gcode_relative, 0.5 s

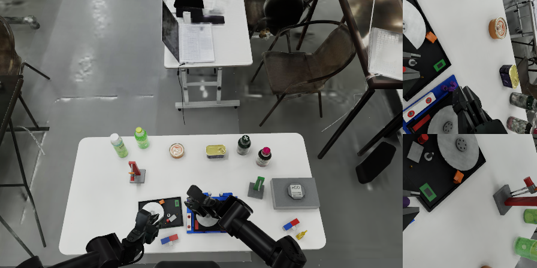R 483 23 84, 36 61 -70, 86 -51 0, 12. L 388 144 139, 67 -38 -64, -45 -89 6, 17. Camera 70 -49 1437, 49 2 -87, 3 -100 0

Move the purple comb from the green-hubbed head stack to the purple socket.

T1 G91 G1 X0.2 Y-0.4 Z-4.7 A0.0 B0.0 C0.0 S0.0
